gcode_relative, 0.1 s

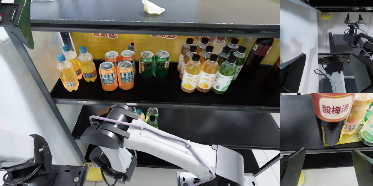R 260 66 82, 98 -9 -18, -9 -100 0, 87. L 190 278 608, 46 0 -89, 1 -100 0, 87. Camera -139 -32 790, 71 4 -71, 6 -100 0

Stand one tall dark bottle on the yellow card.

T1 G91 G1 X-0.1 Y0.0 Z0.3
